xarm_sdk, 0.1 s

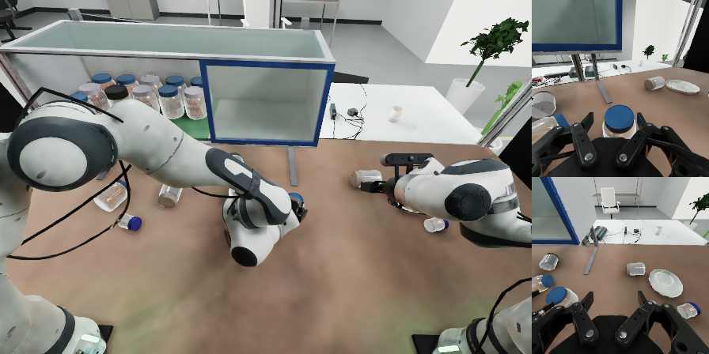R 404 -330 260, 75 -1 -66, 3 -100 4, 88. L 439 -67 131, 84 -40 -36, -43 -90 1, 87. Camera -144 34 822, 71 -1 -71, 2 -100 3
right.set_servo_cartesian([404.3, -329.8, 259.7, 176.7, -48.3, 3.9])
right.set_gripper_position(850)
left.set_servo_cartesian([439.5, -67.0, 131.0, 179.0, -68.7, -24.6])
left.set_gripper_position(844)

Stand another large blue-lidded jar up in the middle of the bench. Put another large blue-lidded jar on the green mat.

right.set_servo_cartesian([404.6, -329.3, 260.0, 176.8, -48.4, 3.9])
left.set_servo_cartesian([454.9, -81.6, 111.2, 179.5, -67.7, -25.4])
left.set_gripper_position(848)
